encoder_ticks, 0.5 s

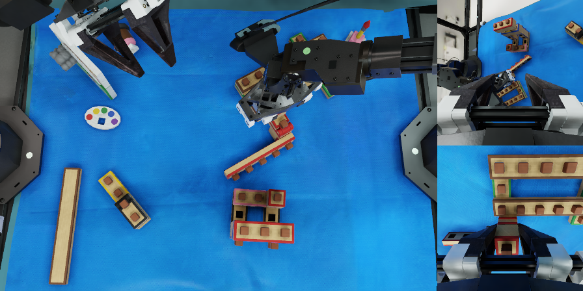R joints -12 11 18 -1 60 49, 80 -101 61, 0 0 -100, 49 -87 0, 31. L joints 33 -5 1 131 -90 -48, 53 99 324, -60 -46 -65, -1 82 -57, 51. Camera -163 15 770, 23 -1 -97, 0 -100 1
1911,2175,2257,2041,2730,2600,31,2418,1994,2054,3537,1030,1499,51

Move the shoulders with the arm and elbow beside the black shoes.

1903,2181,2242,2038,2737,2595,0,2418,1994,2054,3537,1030,1499,52
